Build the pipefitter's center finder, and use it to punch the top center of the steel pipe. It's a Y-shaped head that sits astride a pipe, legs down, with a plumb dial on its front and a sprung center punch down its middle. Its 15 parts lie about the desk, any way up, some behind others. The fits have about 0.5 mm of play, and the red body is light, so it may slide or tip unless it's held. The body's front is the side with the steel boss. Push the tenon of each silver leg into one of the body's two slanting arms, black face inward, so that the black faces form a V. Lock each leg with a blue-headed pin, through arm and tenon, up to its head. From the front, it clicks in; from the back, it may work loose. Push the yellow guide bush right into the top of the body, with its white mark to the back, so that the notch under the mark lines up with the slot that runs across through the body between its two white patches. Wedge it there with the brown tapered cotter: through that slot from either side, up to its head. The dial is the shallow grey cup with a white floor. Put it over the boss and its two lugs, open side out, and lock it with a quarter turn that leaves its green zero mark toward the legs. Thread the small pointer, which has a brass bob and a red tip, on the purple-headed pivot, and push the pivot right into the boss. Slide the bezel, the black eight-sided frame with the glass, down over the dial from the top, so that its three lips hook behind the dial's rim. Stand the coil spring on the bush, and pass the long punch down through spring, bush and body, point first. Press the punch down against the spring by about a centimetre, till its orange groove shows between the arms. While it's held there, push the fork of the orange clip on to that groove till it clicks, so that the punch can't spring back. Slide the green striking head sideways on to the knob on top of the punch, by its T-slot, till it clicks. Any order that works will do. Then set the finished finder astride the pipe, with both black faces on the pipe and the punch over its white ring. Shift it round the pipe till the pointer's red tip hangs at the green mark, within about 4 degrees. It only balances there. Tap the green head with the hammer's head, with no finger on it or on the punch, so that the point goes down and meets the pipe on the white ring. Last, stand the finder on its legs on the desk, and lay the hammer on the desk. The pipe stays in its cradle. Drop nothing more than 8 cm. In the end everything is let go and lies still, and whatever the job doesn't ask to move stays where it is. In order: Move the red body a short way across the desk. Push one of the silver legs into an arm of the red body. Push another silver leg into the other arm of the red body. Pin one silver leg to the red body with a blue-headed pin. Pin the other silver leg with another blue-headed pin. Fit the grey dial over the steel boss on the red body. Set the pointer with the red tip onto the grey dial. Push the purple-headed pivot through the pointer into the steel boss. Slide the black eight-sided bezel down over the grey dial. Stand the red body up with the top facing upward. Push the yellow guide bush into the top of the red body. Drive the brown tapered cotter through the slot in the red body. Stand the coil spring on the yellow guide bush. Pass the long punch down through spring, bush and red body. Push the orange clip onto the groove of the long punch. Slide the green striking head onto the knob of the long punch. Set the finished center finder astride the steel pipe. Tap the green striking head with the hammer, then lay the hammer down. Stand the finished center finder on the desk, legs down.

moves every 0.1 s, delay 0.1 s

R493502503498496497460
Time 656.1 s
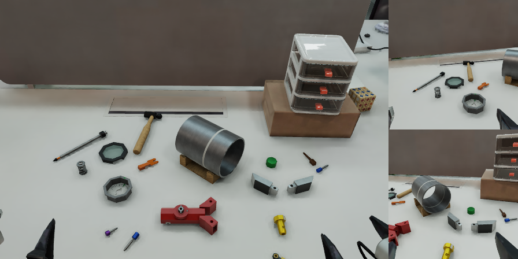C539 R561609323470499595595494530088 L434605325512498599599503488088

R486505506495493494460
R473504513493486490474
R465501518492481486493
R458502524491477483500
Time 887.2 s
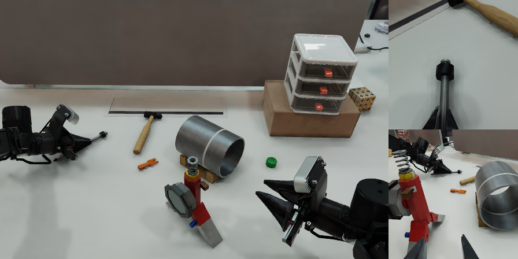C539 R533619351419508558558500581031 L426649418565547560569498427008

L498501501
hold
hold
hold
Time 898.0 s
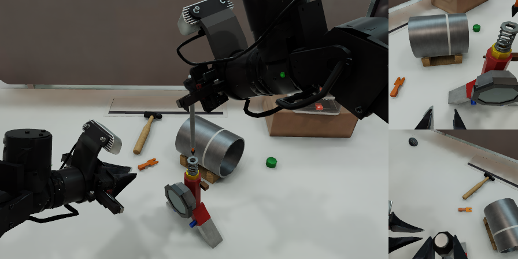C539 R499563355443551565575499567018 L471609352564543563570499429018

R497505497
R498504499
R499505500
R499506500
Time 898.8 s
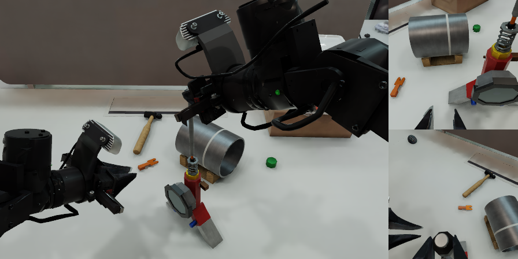C539 R499567354443550565575498567018 L471609352564543563570499429018

R501507501
R500507500
R499505500
R499505500
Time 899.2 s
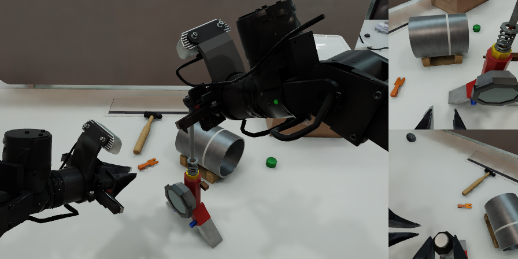C539 R499570355443550565575498566018 L471609352564543563570499429018

R500506500
R500506500
R499506500
R499507500
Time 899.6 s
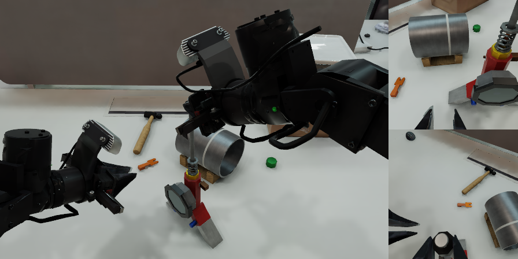C539 R499572355443550565575498566018 L471609352564543563570499429018

R499506500
R499506500
R500506500
R500506500
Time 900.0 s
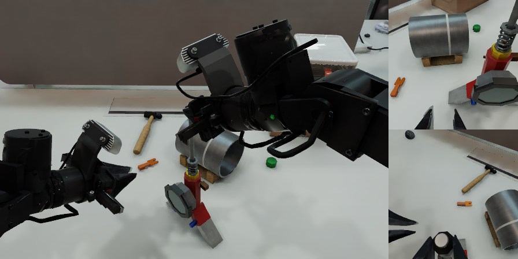C539 R499575355443550565575498566018 L471609352564543563571499429018

R499506500
R499506500
R499506499
R499503499
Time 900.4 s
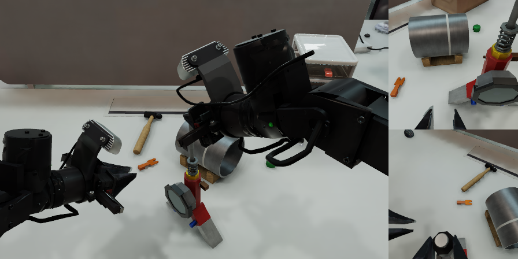C539 R499578355443550565575498566018 L471609352564543563571499429018

hold
hold
hold
R500506500
R500513500
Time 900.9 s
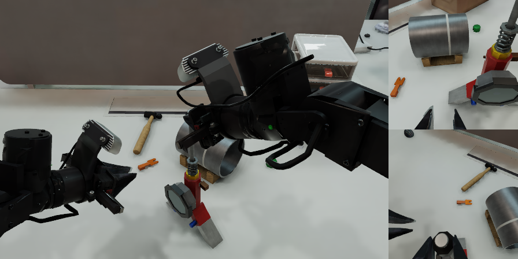C539 R499579355443550565575498566018 L471609352564543563571499429018

R499517500
R499517500
R499516500
R499516500
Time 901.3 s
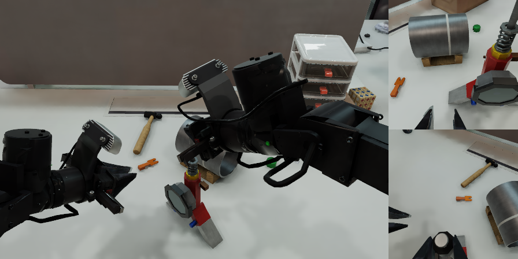C539 R499585355443550565575498566018 L471609352564543563571499429018

R499517500
R499517500
R499517501
R499516501
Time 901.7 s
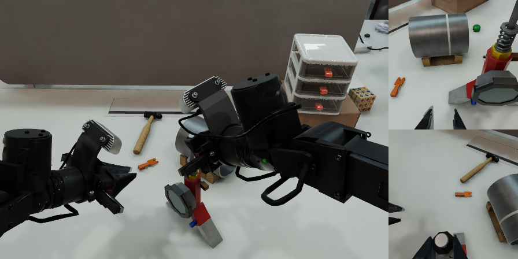C539 R499592355443550565575498566018 L471609352564543563571499429018

R499510500
R498510500
R498512500
R499511500
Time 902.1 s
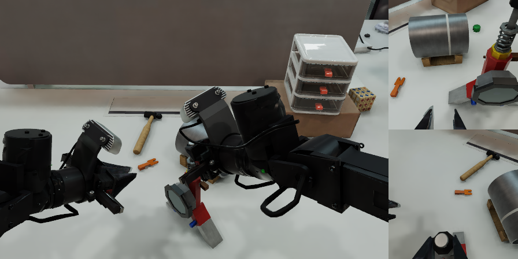C539 R499596355443549566575498566018 L471609352564543563571499429018

R499510500
R499510501
R499512501
R499511500
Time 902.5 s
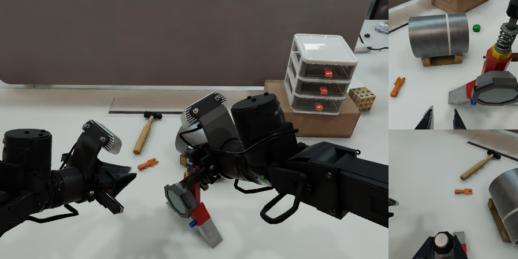C539 R499598355442549566575498567018 L471609352564543563571499429018

R499511500
R500510500
R500509500
R500508500
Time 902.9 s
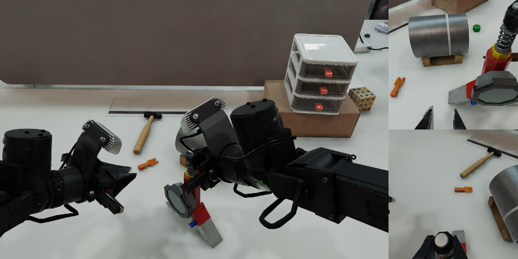C539 R499600355443549566575498567018 L471609352564543563571499429018

R500506500
R500505500
R500505500
R500505500
R500504500
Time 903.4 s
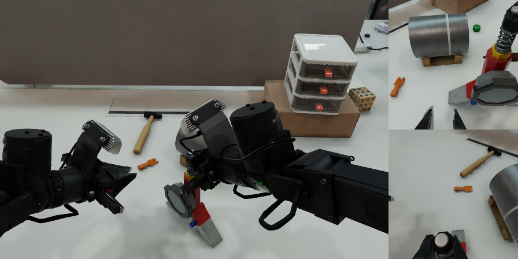C539 R499601355443549566575498567018 L471609352564543563571499429018

R500503499
R500502499
hold
hold
R500502500
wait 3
L498507508500501500507
L496513515500502500507
L493521526
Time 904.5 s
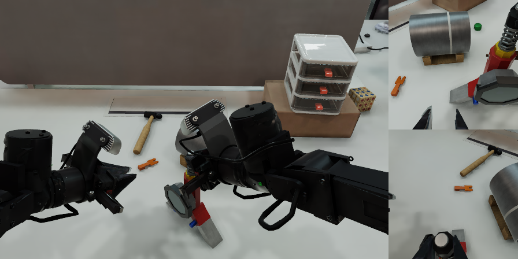C539 R499602355443549565575498567018 L470611353564544563571499429022

L491524533502504499500
L489528537502504499500
L489529536503505499500
L489528536503505499500
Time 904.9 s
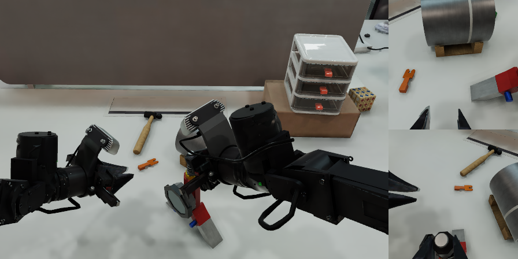C539 R499602355443549565575498567018 L465624366565545561569498428024

L488529537503505499500
L488530536503504499500
L488531535502504499500
L491524527502504499500
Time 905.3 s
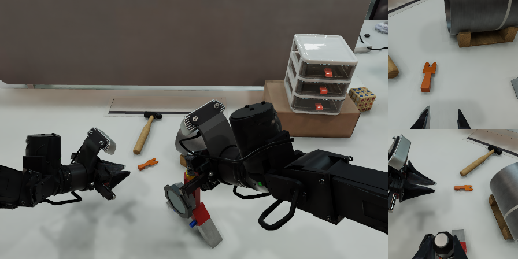C539 R499602355443549565575498567018 L460637380568544559566498425024

L493518519502504499500
L500507509502504499500
L504501502501503499500
L504497500
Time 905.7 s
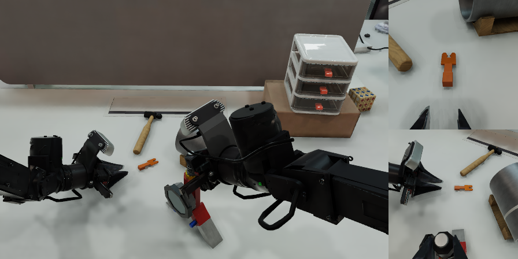C539 R499602355443549565575498567018 L457644387569544558565498424024

L503498499
L503499499
L502499499
L502499499
L502500499
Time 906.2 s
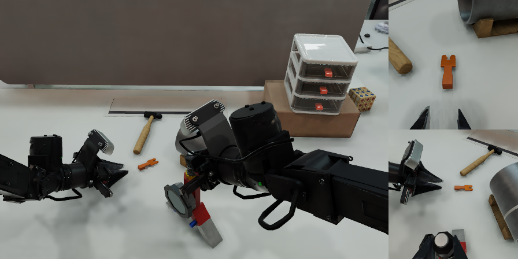C539 R499602355443549565575498567018 L457644387570543557564499423024

hold
hold
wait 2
L508504506
L516508512
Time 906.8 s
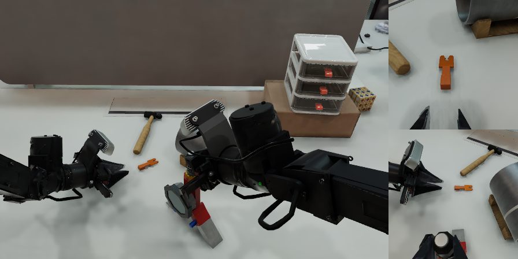C539 R499602355443549565575498567018 L458644387571543557563498423024

L518510514
L514509514
L510507513
L509506511
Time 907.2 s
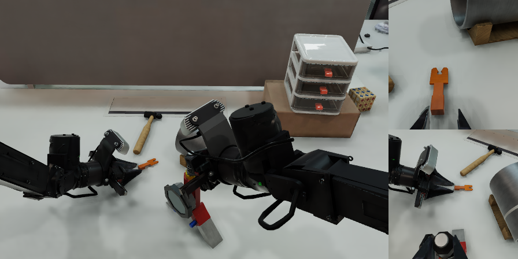C539 R499602355443549565575498567018 L465647391572542555562499421024

L506504509
L505503506
L501502504
L499501503
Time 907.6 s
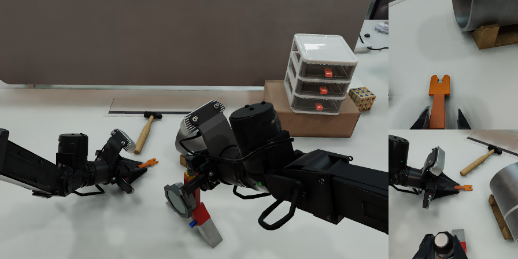C539 R499602355443549565575498567018 L467649394571543556562499422024

L496500503501498500500
L495500504
L496501503
L497501501
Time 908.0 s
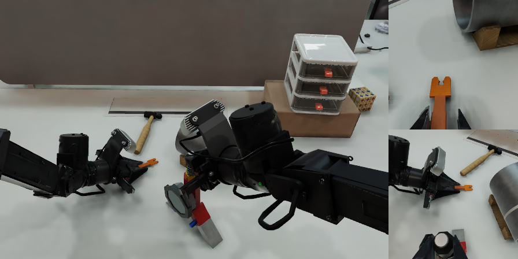C539 R499602355443549565575498567018 L468649394571542556562499422024

L497500501500498500476
L498500502500498500476
L498500501499498500489
L497500501499498500489
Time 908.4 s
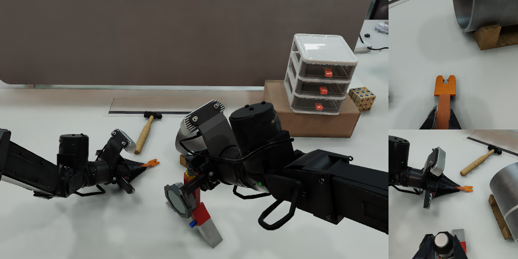C539 R499602355443549565575498567018 L468649394571542556562499422011

L498500501500498501490
hold
hold
hold
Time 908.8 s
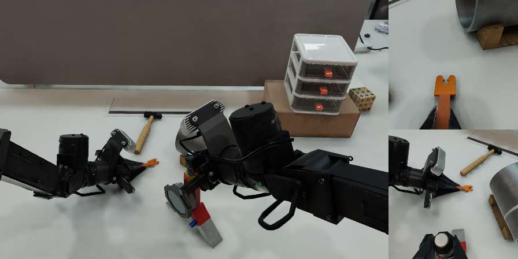C539 R499602355443549565575498567018 L467649394570542557563500423011

hold
hold
hold
hold
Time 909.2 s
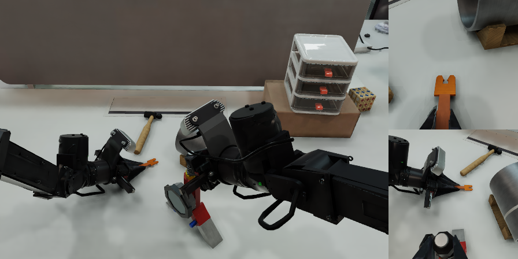C539 R499602355443549565575498567018 L467649395570542558564500423011

L500497499
L500493500
L501485493
L502479486501502499490
L501480472502502499490
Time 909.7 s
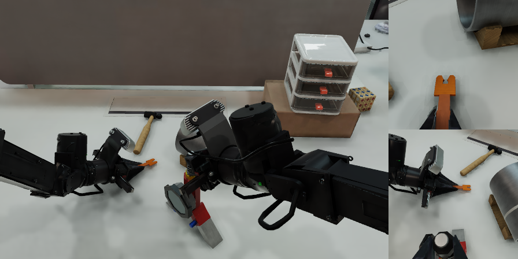C539 R499602355443549565575498567018 L466647392569544558565499424011

L501485460502501499490
L501489450504501498490
L502489447505500498490
L504490445505500498490
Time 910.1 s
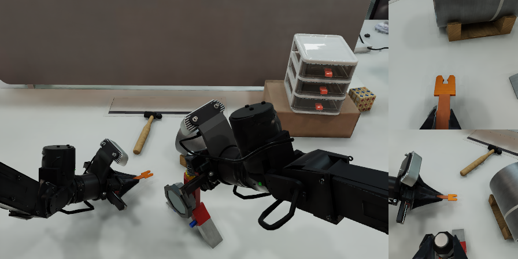C539 R499602355443549565575498567018 L466643375569543558565499424011

L506489445506500498490
L510491446506499497490
L512492448506499496490
L518492456507498495490
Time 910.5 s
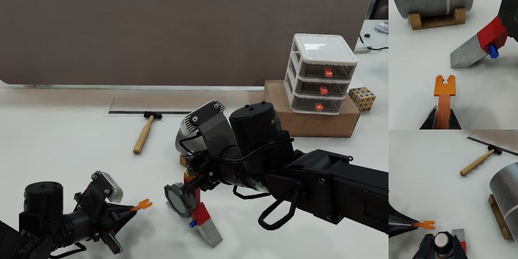C539 R499602355443550565575498567018 L469641351569540560565500424011

L522492463507497494490
L526491479507497492490
L528491492507497491490
L527492505506497492490
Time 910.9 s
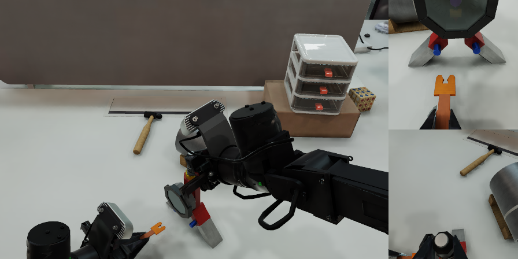C539 R499602355443550565575498567018 L478641338570532564567501426011

L525494512505498493490
L518494513503499496490
L511496509
L504498505
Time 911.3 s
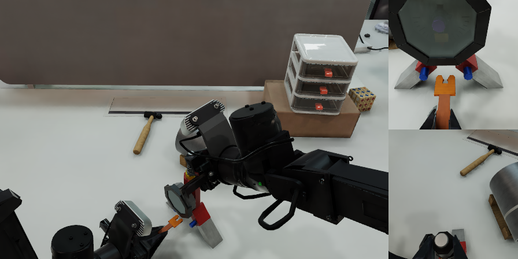C539 R499602355443550565575498567018 L486639341570525567569500427011

L500500502
hold
hold
hold
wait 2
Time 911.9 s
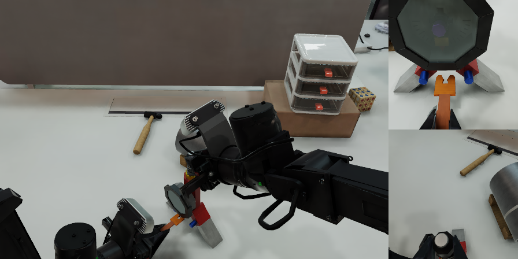C539 R499602355443550565575498567018 L486639342570526566569500427011

L501498501
hold
hold
R500502500
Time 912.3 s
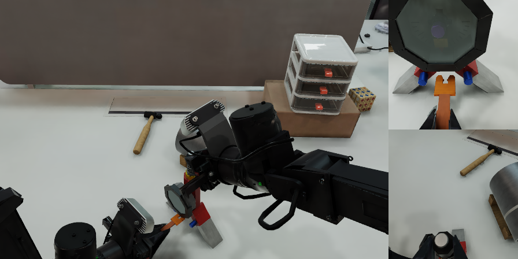C539 R499602355443550565575498567018 L487639342571525566568500427011

R500505500
R500507500
R500508500
R500507500
R500506500
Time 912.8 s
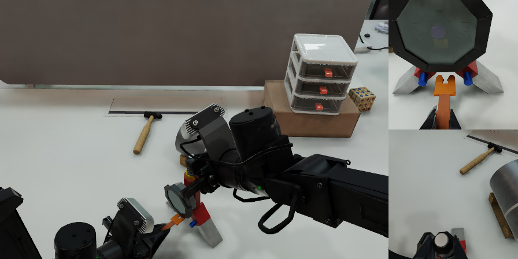C539 R499604355443549565575499566018 L487639342571525566568500427011

R500504500
R500503500
R500502500
hold
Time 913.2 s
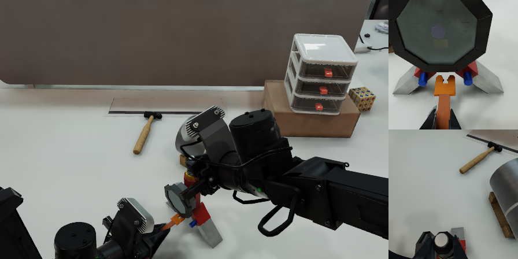C539 R499605355443549566575499566018 L487639342571525566568500427011

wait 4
L502501501
L504501503
L505501503
L504502503499500501490
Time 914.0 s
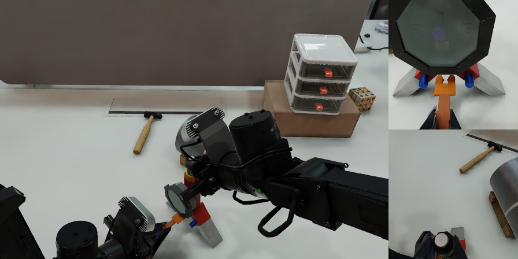C539 R499605355443549565575499566018 L487639343571524566568500427011

L503503502
L502503501
L501502500
hold
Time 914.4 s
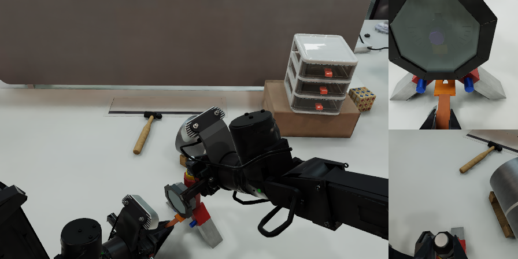C539 R499605355443549565575499566018 L488639344571525566568500427011

hold
hold
hold
hold
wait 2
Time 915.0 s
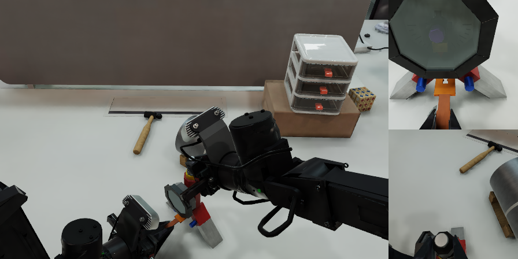C539 R499605355443549565575499566018 L488640344571526566568500427011

hold
hold
L500500501
hold
L500500501
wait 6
L502500502499500500490
L503501503
L504501503
L504500503
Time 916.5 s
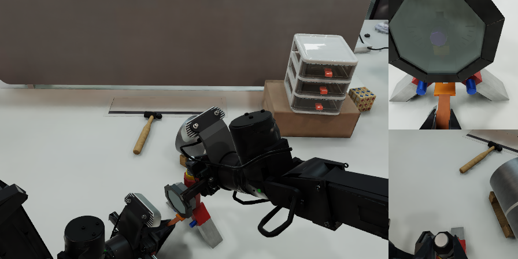C539 R499605355443549565575499566018 L489640345571526566568500427011

L504500504
L504500505
L505500505
L505500505
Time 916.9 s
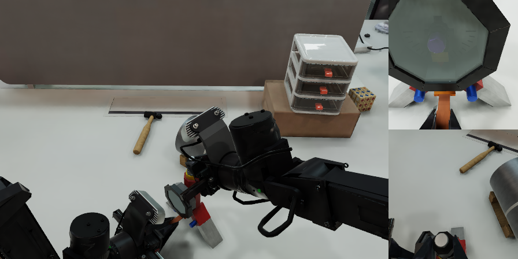C539 R499605355443549565575499566018 L491640346571526566568500427011

L505501505
L505501505
L505500505
L506499505
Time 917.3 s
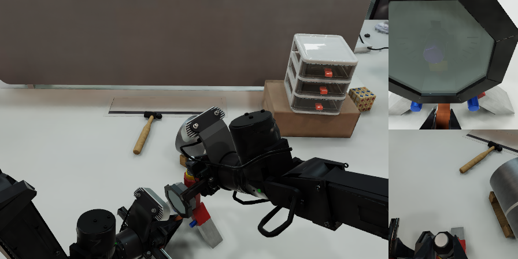C539 R499605355443549565575499566018 L493640348571527566568500427011

L504499503
hold
hold
hold
